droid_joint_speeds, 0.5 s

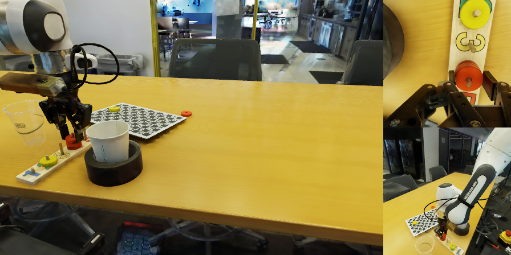R joints -4 7 21 -149 -8 156 19, 415 140 44, -1 1 -100, -7 100 1, 37. Camera -8 -364 349, 83 34 -44, 38 -93 -1

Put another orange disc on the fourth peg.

[-0.01, -0.05, 0.01, -0.02, 0.04, -0.02, -0.03, 0.29]
